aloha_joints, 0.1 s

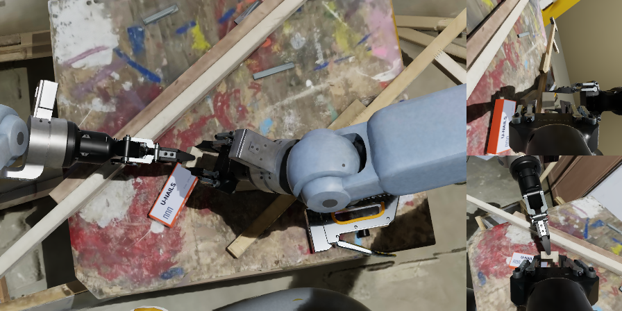R joints 22 40 -85 125 86 -23 32, 398 -8 119, 44 48 -76, 78 -62 6, 33. L joints -26 -54 100 -73 -113 37 55, 405 7 121, -32 -86 -40, -31 -31 90, 48. Camera 115 28 1211, 24 -9 -97, -34 -94 0
[-0.462, -0.950, 1.752, -1.277, -1.979, 0.648, 0.968, 0.46, 0.377, 0.690, -1.479, 2.187, 1.509, -0.402, 0.556, 0.32]

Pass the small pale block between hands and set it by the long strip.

[-0.526, -0.953, 1.853, -1.254, -1.990, 0.625, 1.051, 0.47, 0.405, 0.729, -1.513, 2.212, 1.618, -0.427, 0.637, 0.00]
